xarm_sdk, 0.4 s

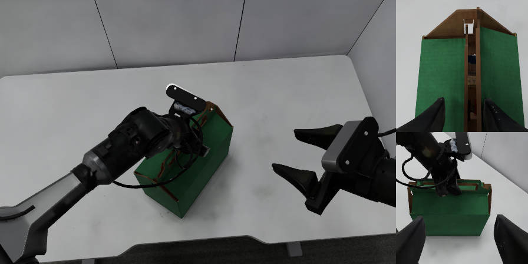R 191 -168 404, 57 65 -51, 78 -63 6, 60. L 325 -7 218, 41 -29 -87, -62 -79 -2, 33. Camera 12 -15 845, 45 -2 -89, -5 -100 0
right.set_servo_cartesian([191.3, -167.7, 404.1, 172.9, -59.4, 57.2])
right.set_gripper_position(514)
left.set_servo_cartesian([325.1, -7.3, 218.0, -178.6, -30.1, -38.8])
left.set_gripper_position(282)

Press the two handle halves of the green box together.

right.set_servo_cartesian([191.3, -167.7, 404.1, 172.8, -59.3, 57.2])
right.set_gripper_position(515)
left.set_servo_cartesian([325.2, -12.9, 194.8, -179.7, -30.0, -38.4])
left.set_gripper_position(153)
